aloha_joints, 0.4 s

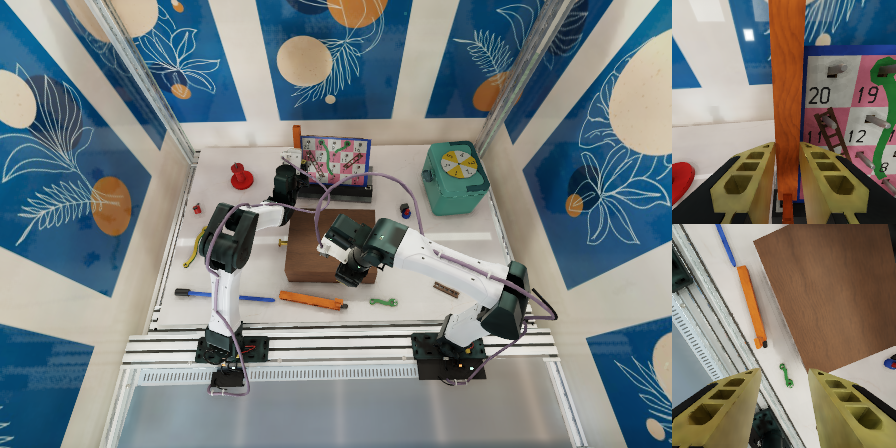R joints 61 87 81 -67 1 -5, 167 -26 198, 17 24 -96, 90 -44 5, 45. L joints -20 123 72 39 -13 -3, 572 130 144, 97 -12 -21, -12 -99 1, 22. Camera -146 7 973, 50 0 -87, -2 -100 -1
[-0.353, 2.148, 1.257, 0.688, -0.227, -0.047, 0.23, 1.057, 1.513, 1.421, -1.172, 0.025, -0.084, 0.48]

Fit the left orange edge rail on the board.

[-0.356, 2.155, 1.259, 0.691, -0.240, -0.047, 0.00, 1.057, 1.513, 1.421, -1.172, 0.025, -0.084, 0.49]
